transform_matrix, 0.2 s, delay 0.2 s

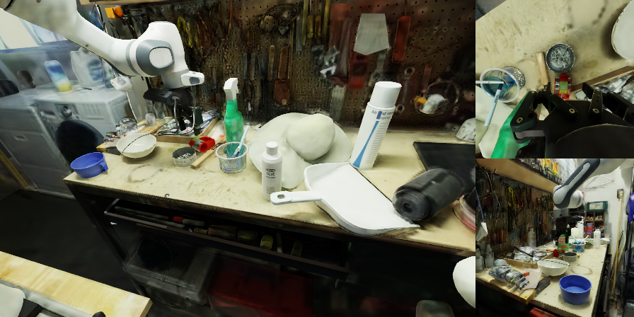R 610 -205 91, -1 -3 -100, 41 91 -3, 80. Camera -18 -596 434, 79 27 -55, 28 -96 -7
matrix: -0.910 0.415 -0.006 0.610 0.415 0.909 -0.032 -0.205 -0.008 -0.031 -0.999 0.091; gripper: 0.080

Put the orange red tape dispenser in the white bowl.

matrix: -0.909 0.417 -0.005 0.624 0.417 0.909 -0.002 -0.222 0.003 -0.004 -1.000 0.080
